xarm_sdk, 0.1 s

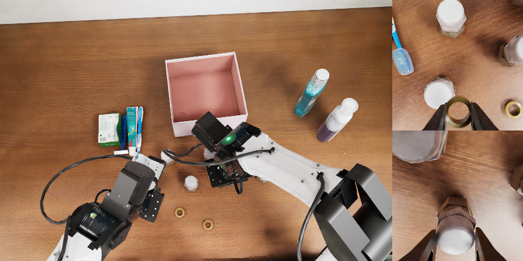R 233 -53 48, 0 -1 -100, 24 -97 1, 31. L 201 134 86, 46 -20 -87, -41 -91 0, 20. Camera 18 17 894, 37 0 -93, -4 -100 -2
right.set_servo_cartesian([233.0, -52.5, 48.3, 179.7, 0.2, 13.8])
right.set_gripper_position(274)
left.set_servo_cartesian([201.3, 133.7, 86.3, -179.9, -29.9, -24.4])
left.set_gripper_position(176)

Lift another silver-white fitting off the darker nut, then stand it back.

right.set_servo_cartesian([233.2, -52.3, 47.3, 179.7, 0.2, 12.2])
right.set_gripper_position(166)
left.set_servo_cartesian([201.3, 133.8, 86.4, -179.9, -29.9, -24.4])
left.set_gripper_position(80)
